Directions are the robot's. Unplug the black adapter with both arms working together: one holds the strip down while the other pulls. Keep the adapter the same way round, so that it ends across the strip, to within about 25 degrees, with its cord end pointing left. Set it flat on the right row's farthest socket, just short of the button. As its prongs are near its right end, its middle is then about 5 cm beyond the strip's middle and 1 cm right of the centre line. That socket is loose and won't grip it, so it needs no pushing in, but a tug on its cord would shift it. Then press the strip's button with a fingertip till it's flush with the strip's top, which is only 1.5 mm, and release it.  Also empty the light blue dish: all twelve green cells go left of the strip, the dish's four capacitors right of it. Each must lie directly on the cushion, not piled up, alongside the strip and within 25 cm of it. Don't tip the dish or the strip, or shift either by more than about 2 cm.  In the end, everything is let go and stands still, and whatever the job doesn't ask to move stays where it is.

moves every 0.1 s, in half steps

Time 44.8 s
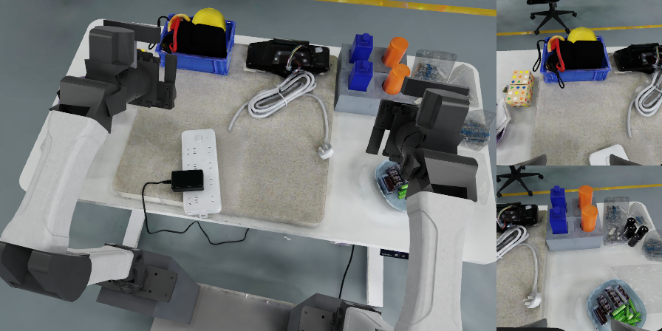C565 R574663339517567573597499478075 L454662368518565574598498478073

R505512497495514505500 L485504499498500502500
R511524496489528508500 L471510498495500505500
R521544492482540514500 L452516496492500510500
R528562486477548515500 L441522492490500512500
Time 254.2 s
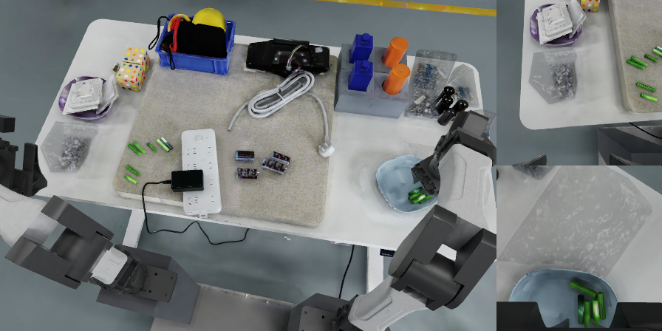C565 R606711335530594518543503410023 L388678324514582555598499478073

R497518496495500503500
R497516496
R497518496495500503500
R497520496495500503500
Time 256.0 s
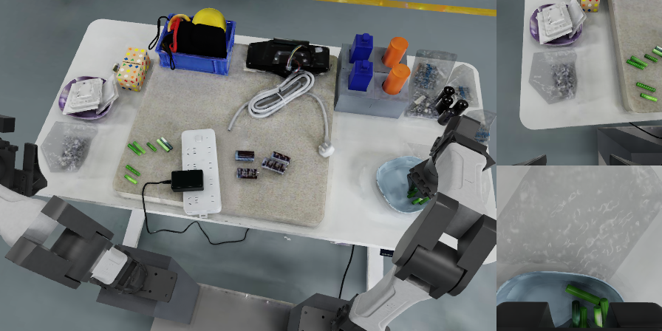C565 R605718334526596512543499410014 L388678324514582555598499478073

R500500498498500500487
R500500498498500500488
R500500498498500500487
R502484500504500497490
R502466502511500494490
R498444502514500491490
R496420503520500488490
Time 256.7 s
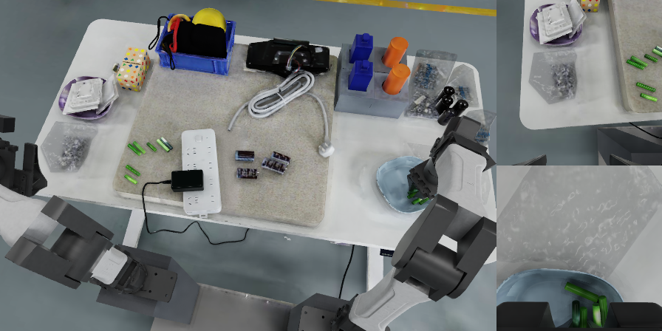C565 R605717334527595514543501410014 L388678324514582555598499478073

R482404502516500489490
R462402494508498490490
R445410483501498494490
R435412483497498495490
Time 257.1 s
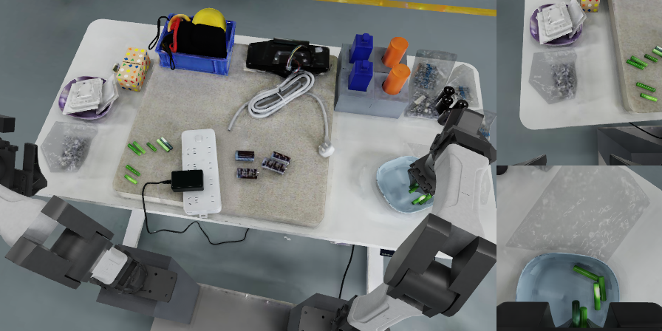C565 R600706333530594517545502411014 L388678324514582555598499478073

R438412478497500495490
R446414476496502493490
R465434479497504495490
R482452483499504494490
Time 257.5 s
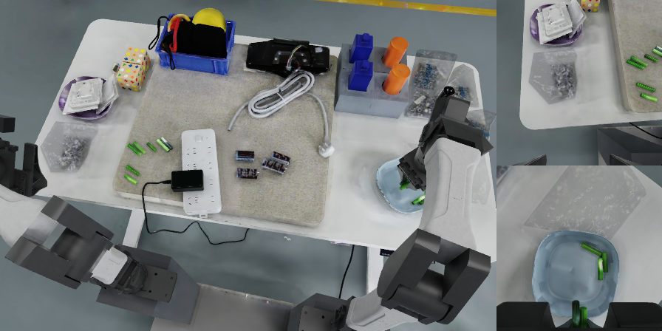C565 R592697331530594516548499412014 L388678324514582555598499478073

R495468487501506496490
R500472492503506495490
R501472496505504495490
R502472500505504493490
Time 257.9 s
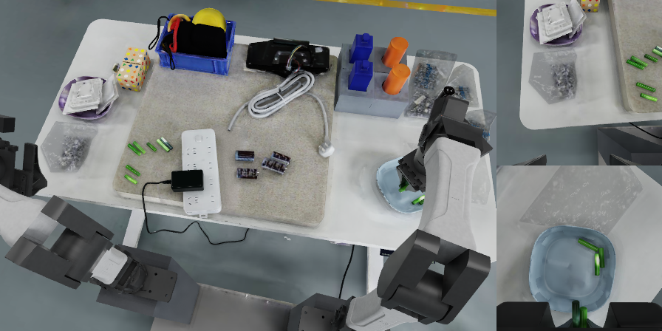C565 R591697330529595513547498412014 L388678324514582555598499478073

R502472500507504493490
R502472500507504493490
R502472502507504494490
R502472502507502494490
R502472502507502494490
R500472502507502494490
R500472502507502494490
R500472502507502494490
R502472502507502494490
R502472502507502494490
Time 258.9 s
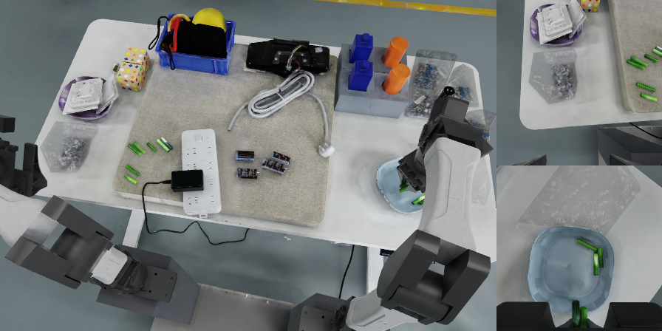C565 R591697330530595513547498412014 L388678324514582555598499478073

R502472502507502494490
R502474502507502494490
R503474504507502494490
R503476504507502494490
R503476504507502494490
R503476504507502494490
R503476504507502494490
R503476504507502494490
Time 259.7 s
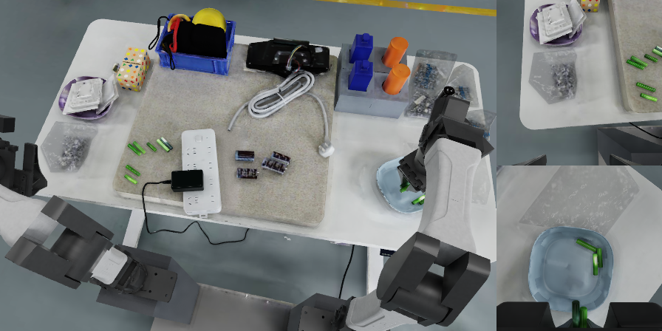C565 R592696330530594513546498411014 L388678324514582555598499478073

R501478504505502495490
R500486502
R498496500
R498504498
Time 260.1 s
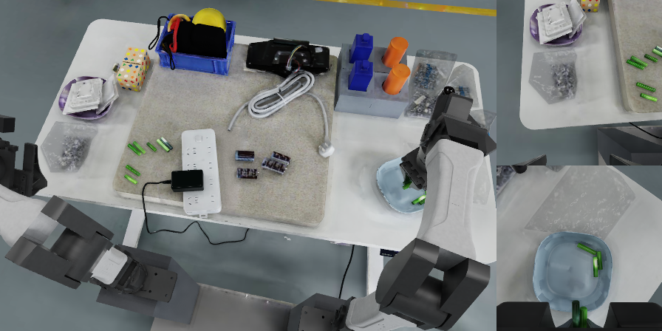C565 R592693330533593516546499411014 L388678324514582555598499478073

R498504498
R498504498
R473502510500488502490
R450498523502476502490
R425496534504466501490
R416494538506462501490
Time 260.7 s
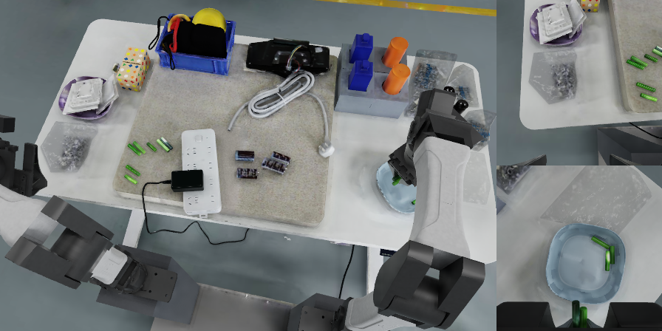C565 R585693333531593520555500416014 L388678324514582555598499478073

R417494542508460500490
R419496543509460502490
R420496545509460502490
R418494548509460502490
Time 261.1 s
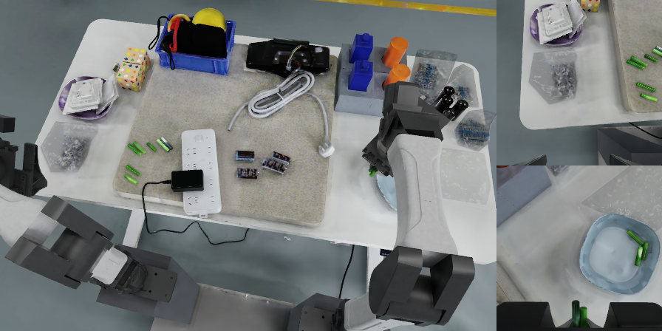C565 R572691339527592529570501429014 L388678324514582555598499478073

R416492550511458502490
R416494550509458502490
R416500548507458503490
R416502546505458503490
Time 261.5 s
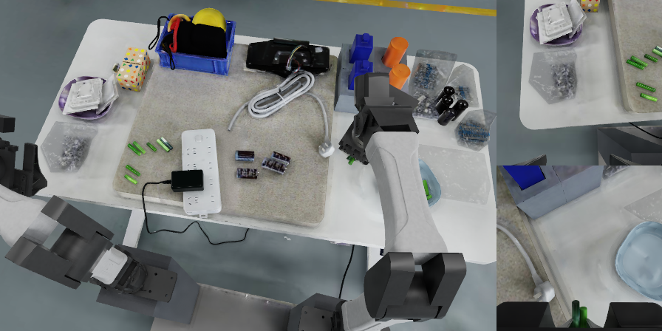C565 R559687345521589540583505445014 L388678324514582555598499478073

R412504537505458503490
R410502527503458504490
R408502517502458502490
R407502513504458501490
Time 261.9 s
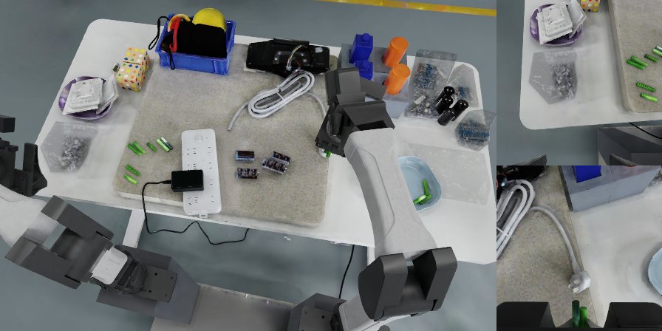C565 R545685347512588546592507463014 L388678324514582555598499478073

R406508509502458502490
R406512507502458502490
R405510505504458501490
R404510508504456501490
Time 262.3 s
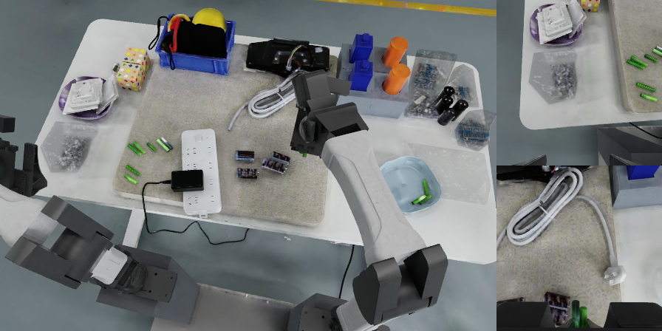C565 R531684347503586550598507482014 L388678324514582555598499478073

R402508508506456501490
R402508510504456501490
R400510510504458501490
R400512510504458501490
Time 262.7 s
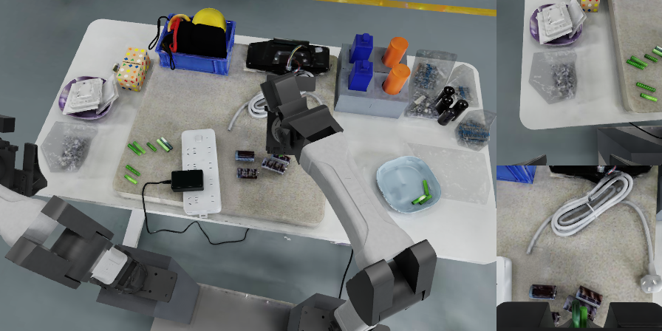C565 R516682346493584554600507503014 L388678324514582555598499478073

R400516509504458499490
R399516507504456499490
R399514507504456499490
R399514507504456499490
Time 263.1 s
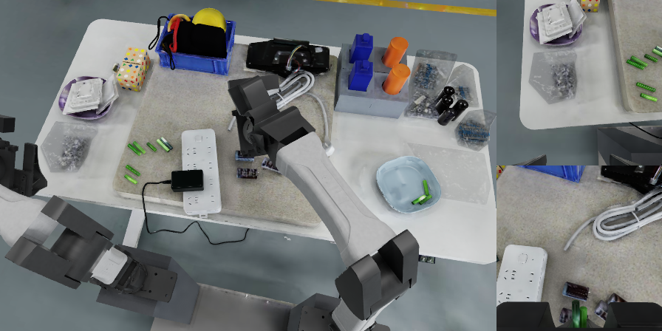C565 R502682346482582554597506523014 L388678324514582555598499478073

R399512507504456499490
R399514505504456499490
R398516503504456499490
R398518501504456499490
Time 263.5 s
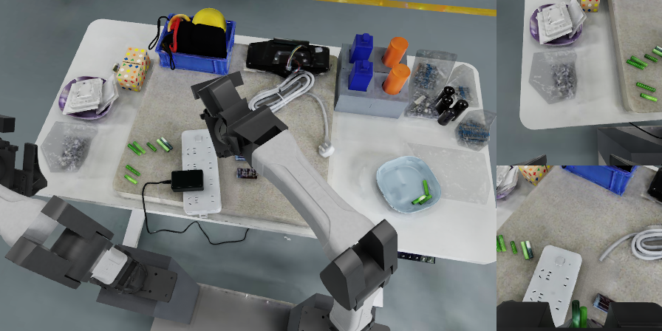C565 R487680345472580552591505542014 L388678324514582555598499478073

R398518501504456497490
R398518501504454497490
R398520499504454497490
R401524494503454495490
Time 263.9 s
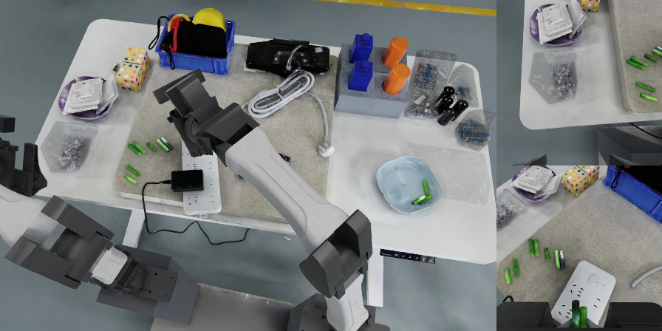C565 R474678346462577550582503557014 L388678324514582555598499478073

R402532492501454494490
R404538489500454492490
R408552490498462492490
R414564489496468491490
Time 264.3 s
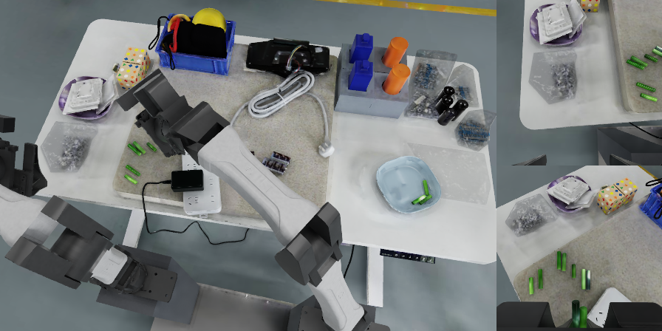C565 R457678346451574546568499573014 L388678324514582555598499478073

R422582490492478491490
R427592493492486491490
R435604493492490491490
R438602498493494493490
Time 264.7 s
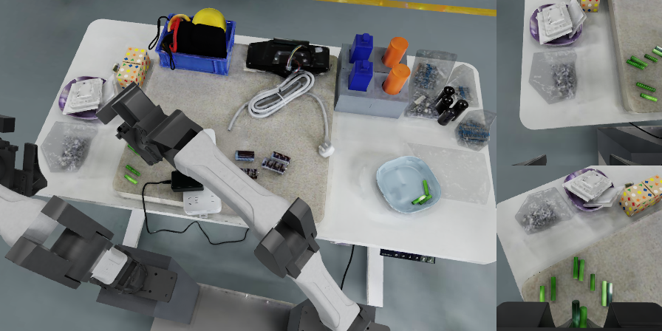C565 R446688344450577541562499578014 L388678324514582555598499478073

R453580501495496497490
R457568507
R461560510
R460562512
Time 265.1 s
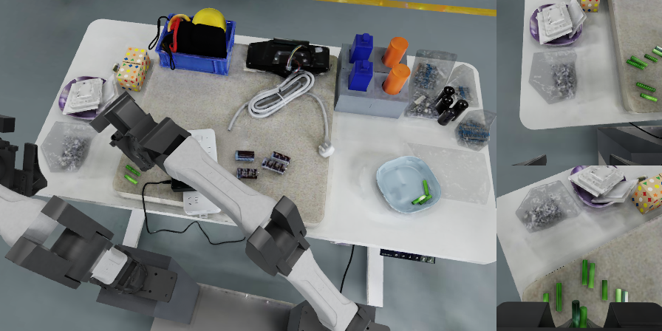C565 R441694344450577540562499579014 L388678324514582555598499478073

R465562509
R473562506
R478556504
R479552506
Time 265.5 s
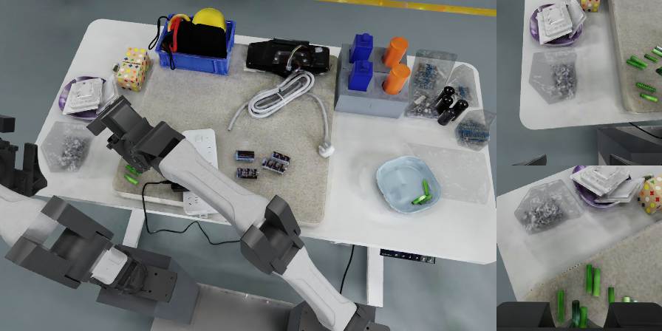C565 R438697345450577540562499579014 L388678324514582555598499478073

R483554506
R486562503495500495490
R488570502494500493490
R490574500494498493490
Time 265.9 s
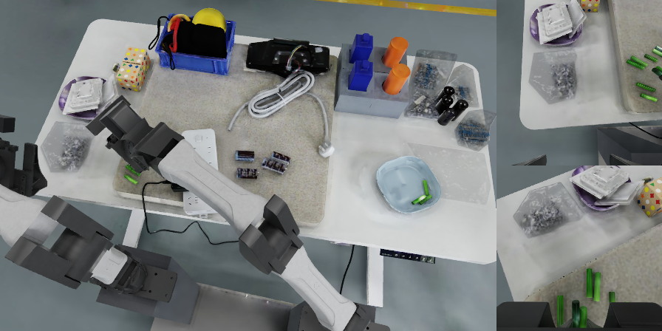C565 R437698346449576541562500579014 L388678324514582555598499478073

R490570500495498495490
R490562500495498495490
R491554498495498495490
R492546500497498496514
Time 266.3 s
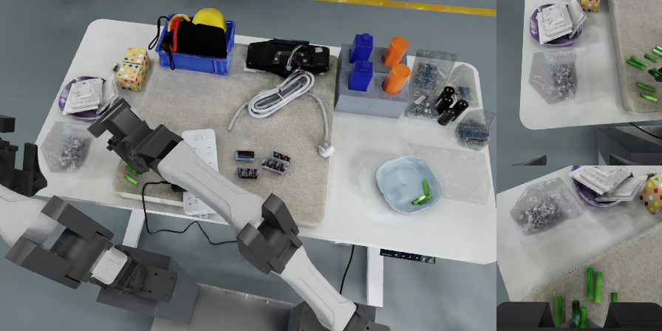C565 R437701346450576540562499579014 L388678324514582555598499478073

R491546498497498496511
R493548497495498495511
R495548497495498495500
R495546497495498495500
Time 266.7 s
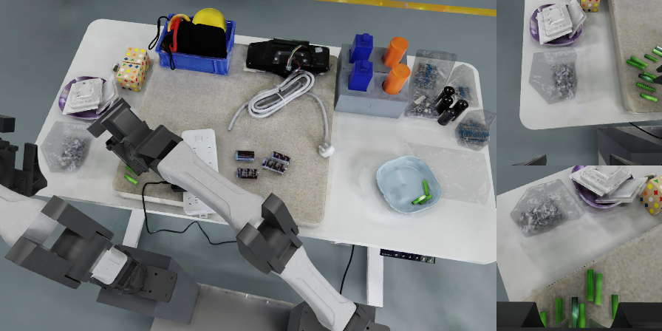C565 R437701346449576541562499579024 L388678324514582555598499478073

R495546497495498495500
R495546497495498495500
R495546497495498495500
R495546497495498495500
R497546495495498495500
R499540494494498493500
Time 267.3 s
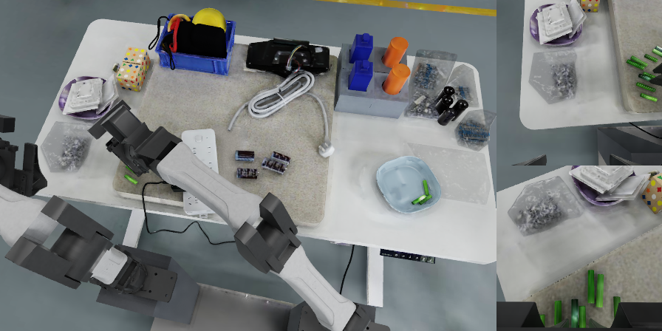C565 R436704347449576540562499579024 L388678324514582555598499478073

R501528494497498495500
R499510496
R499508496
R499510496
R499510496
R499508496
R499510496
R499510496
R499510496
R499510496
R499508496
R499508496
R499508496
R499508496
R499508496
R499508496
R499508496
R499508496
R499508496
R499508496
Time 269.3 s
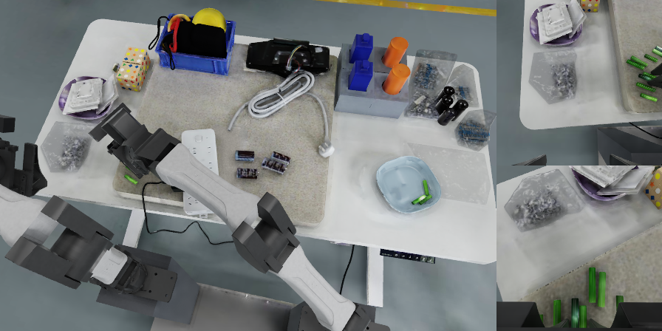C565 R436706346451577540562499579024 L388678324514582555598499478073

R500506498
R500506498
R502482498501500504500
R502456498504500507500
R511432496506500509500
R522408496506500509500
R543392493504500507500
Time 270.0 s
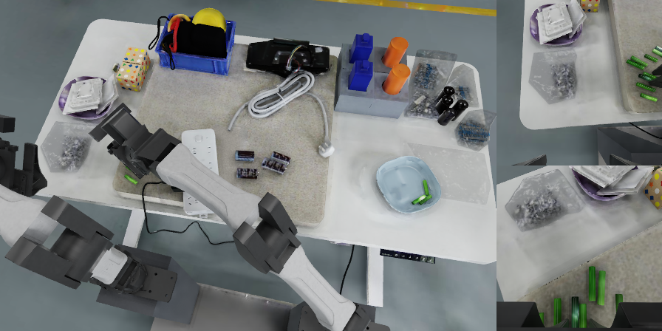C565 R437705346451577540562499579024 L388678324514582555598499478073

R562378493503500505500
R576370492501500504500
R587376494
R600396498498504500500
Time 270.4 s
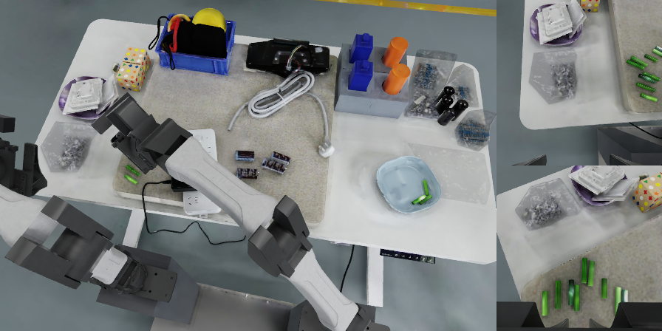C565 R444693344450577539561499579024 L388678324514582555598499478073

R607416496498506498500
R611434491496516499500
R610446489494524499500
R607452492495532503500
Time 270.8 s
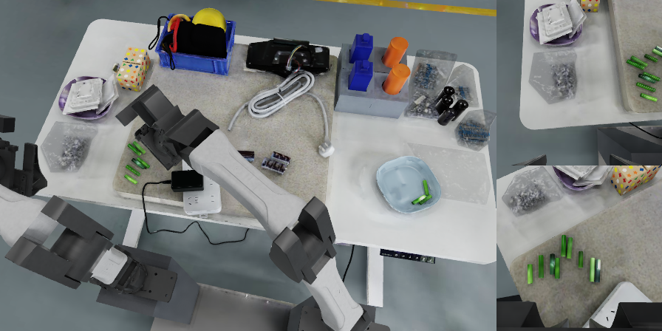C565 R457689343455581539565500576024 L388678324514582555598499478073

R605454497497538505500
R608456500499542504500
R606454507501546506500
R602454510504546507500
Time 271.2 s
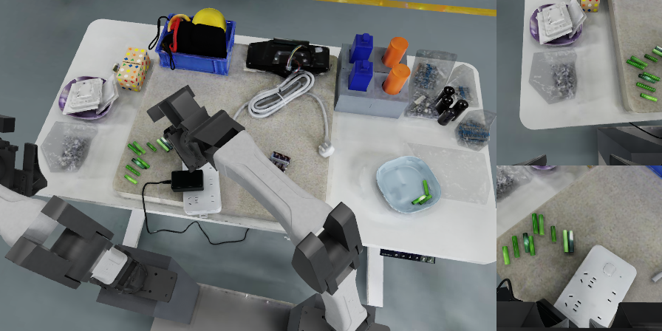C565 R472689341464584540577502564024 L388678324514582555598499478073

R602456510504546507500
R602458510504546507500
R602460508506546507500
R603462505505546505500
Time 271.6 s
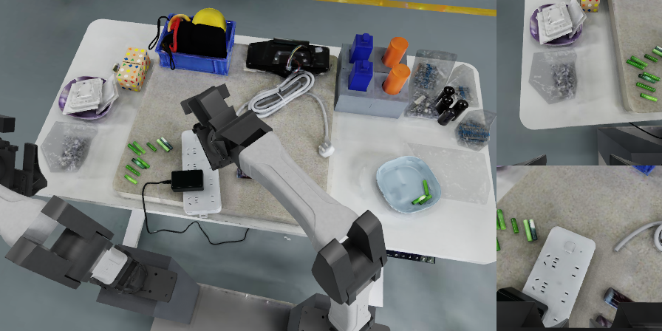C565 R488689341475586544589502545024 L388678324514582555598499478073

R603464503503546505500
R603464503503546505510
R606468500503546504510
R609472494500546502505
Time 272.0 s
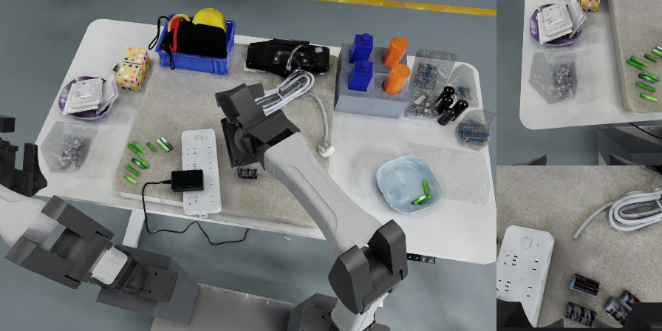C565 R502689343485587547596503526035 L388678324514582555598499478073

R609474492500544500500
R608474490500544500494
R608476488498544500494
R607476486498544500500
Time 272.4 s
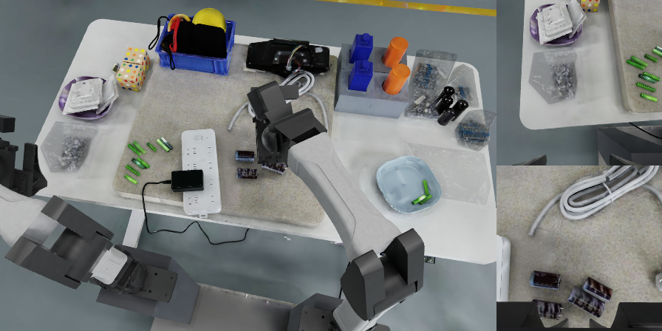C565 R517689343495589546600502507026 L388678324514582555598499478073

R607476486498544500500
R607478484500544500500
R607480482500544498500
R604482480500542498500
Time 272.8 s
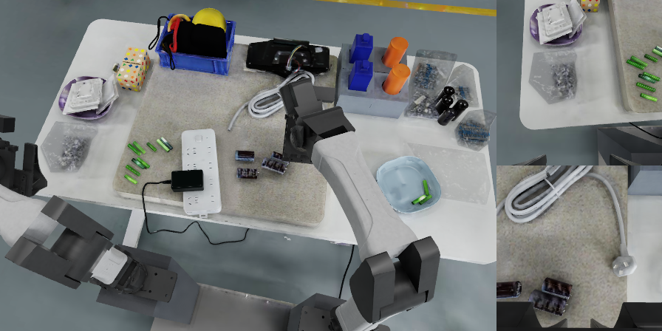C565 R532690342505590543599501486027 L388678324514582555598499478073

R605482482500542498500
R603486483500542498500
R603486483500542498500
R600490481500542498500
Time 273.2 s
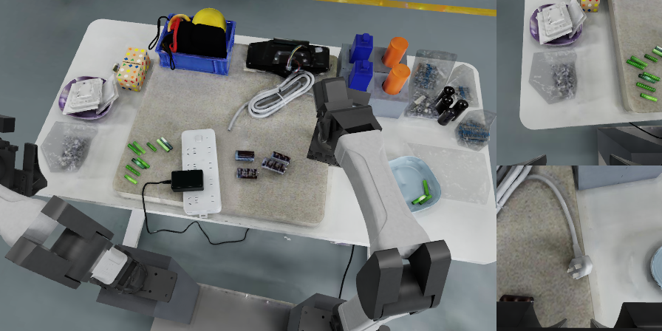C565 R546692342514592537594499467027 L388678324514582555598499478073

R600490479500542498500
R598494480497542496500
R598496480497542496500
R596502482497542496500
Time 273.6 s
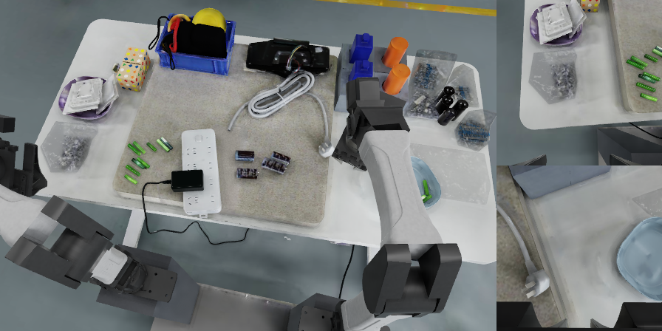C565 R561693341522592532586497449027 L388678324514582555598499478073

R597508484495542497500
R595514484493542495500
R595512484493542495500
R593506487495542495500
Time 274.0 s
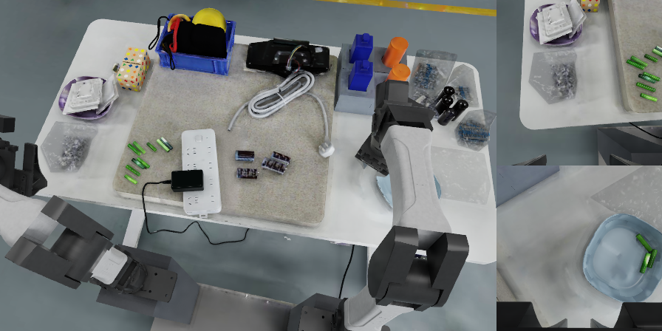C565 R575698339528594521574492433027 L388678324514582555598499478073

R594500491499542494500
R597496494501542494500
R597496494501542494500
R594502491501542494500
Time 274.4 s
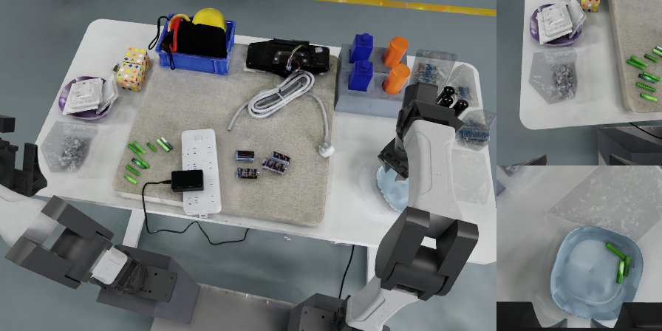C565 R588702338532594511560489421027 L388678324514582555598499478073

R591506485498540492500
R565498487501530494500
R557498488503520493500
R551496487507512494500
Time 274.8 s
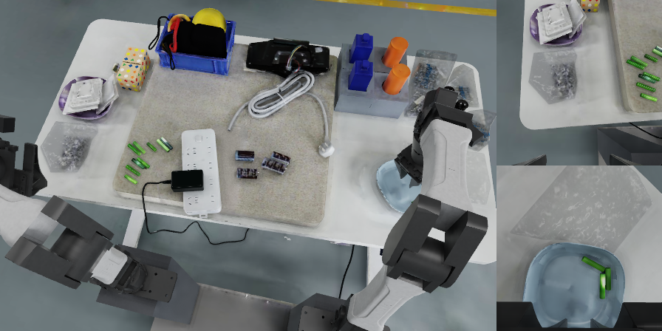C565 R597705336534594503549485414027 L388678324514582555598499478073

R552500487507508494500
R547502488505506495500
R538504486505504495500
R531504490505502495500
